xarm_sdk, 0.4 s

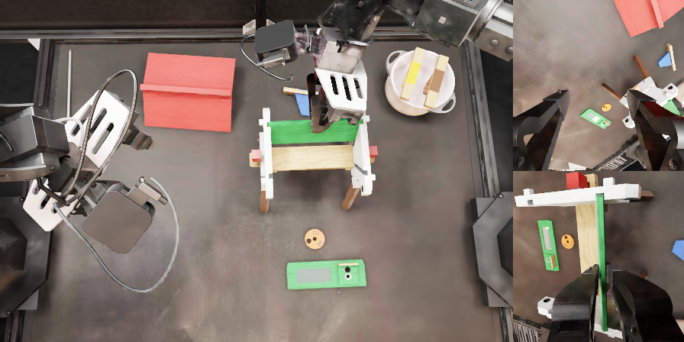R 183 -81 179, -41 23 -88, 91 2 -42, 5. L 110 161 242, 10 -28 -95, 75 -61 26, 57. Camera 4 -1 705, 20 1 -98, -1 -100 -1
right.set_servo_cartesian([182.8, -81.0, 178.7, -154.6, -12.3, 85.2])
right.set_gripper_position(78)
left.set_servo_cartesian([109.6, 160.5, 241.9, 164.8, 8.4, 48.8])
left.set_gripper_position(830)

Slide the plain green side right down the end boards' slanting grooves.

right.set_servo_cartesian([177.8, -80.8, 168.3, -154.4, -12.8, 84.8])
right.set_gripper_position(0)
left.set_gripper_position(849)
